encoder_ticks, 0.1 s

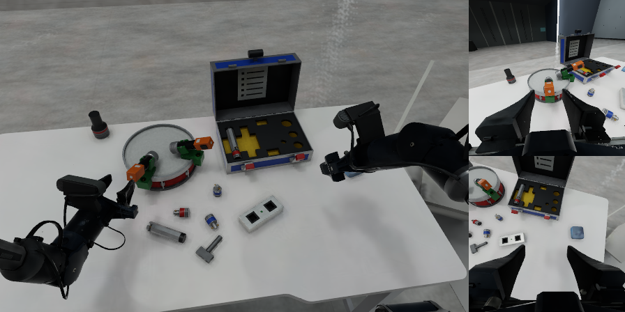R joints -1 68 -50 14 44 -25, 302 -269 203, 54 18 -82, 30 -95 -1, 76. L joints -14 88 -11 6 -61 -1, 324 210 150, 93 -29 -23, -30 -95 -1, 49. Camera -107 13 723, 65 -8 -76, -10 -99 2
2040,2820,1481,2204,2547,1764,76,1885,3055,1924,2112,1358,2037,49

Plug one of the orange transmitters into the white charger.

2040,2820,1481,2204,2547,1764,77,1887,3086,1914,2120,1336,2032,48
